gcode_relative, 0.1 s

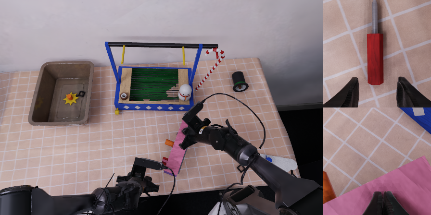R 256 -154 101, 39 33 -86, 64 -77 0, 0. L 105 25 42, 29 -10 -95, -30 -95 0, 34. Camera 4 -29 856, 43 -5 -90, -8 -100 2

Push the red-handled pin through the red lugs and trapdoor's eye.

T2 G91 G1 X1.2 Y-0.2 Z-2.9
